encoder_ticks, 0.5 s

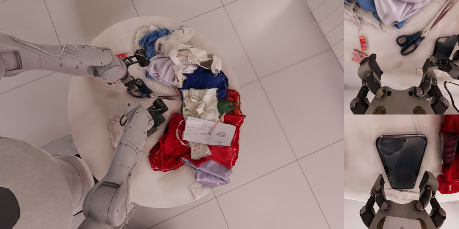R joints -48 -114 36 -28 -59 36 62, 327 111 9, 0 0 -100, 21 -98 0, 101. L joints 74 -45 -58 -100 40 33 -69, 358 308 112, 18 2 -98, 9 -100 0, 110. Camera 395 -33 1107, 6 12 -99, 90 -43 0
1497,754,2462,1727,1374,2459,2753,101,2887,1540,1384,908,2504,2425,1264,110

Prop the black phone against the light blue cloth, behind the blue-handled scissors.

1482,789,2437,1626,1354,2494,2822,101,2886,1543,1388,907,2501,2427,1266,110
